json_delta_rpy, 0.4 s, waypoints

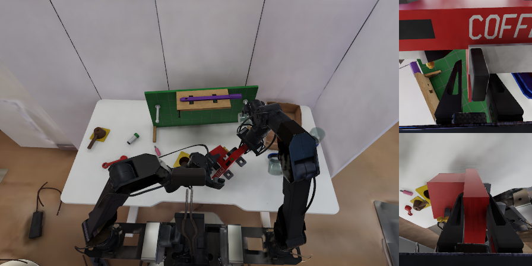R 313 -193 178, 3 25 -97, -71 -68 -19, 26. L 294 -87 142, 69 -60 -40, -15 42 -90, 25. Camera -170 -31 992, 57 2 -82, 3 -100 0

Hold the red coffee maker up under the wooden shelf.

{"right": {"position": {"x": -0.1, "y": 0.1, "z": -0.4}, "rotation": {"roll": -0.1, "pitch": 0.2, "yaw": 0.0}, "grip": 0.00}, "left": {"position": {"x": 6.0, "y": -3.2, "z": -0.3}, "rotation": {"roll": -0.4, "pitch": 0.3, "yaw": 0.2}, "grip": 0.00}}
